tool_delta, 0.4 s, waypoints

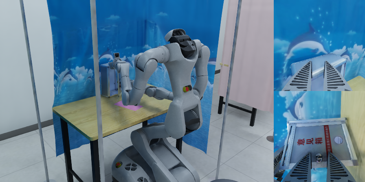R -128 663 2014, -75 1 66, -3 100 -5, 53. L -205 508 2076, -28 16 95, 96 0 29, 40. Camera 801, 0 34 94, 100 0 0

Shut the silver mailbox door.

R480498535500499500499 L476500501500495500501
